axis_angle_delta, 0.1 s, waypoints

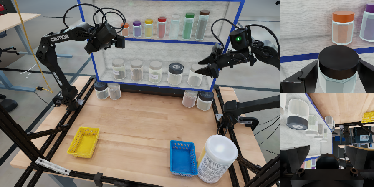R 58 -252 349, 23 83 -50, -96 27 0, 80. L 164 183 426, 97 -15 -21, -15 -99 -1, 47. Camera -604 -89 740, 74 14 -66, 16 -99 -2

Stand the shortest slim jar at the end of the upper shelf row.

right position: 0.0 0.4 -0.3; rotation: -0.82 -0.47 -0.31 0.8; gripper: 8.0
left position: 3.9 2.4 3.3; rotation: -0.05 -0.01 1.00 5.8; gripper: 2.7
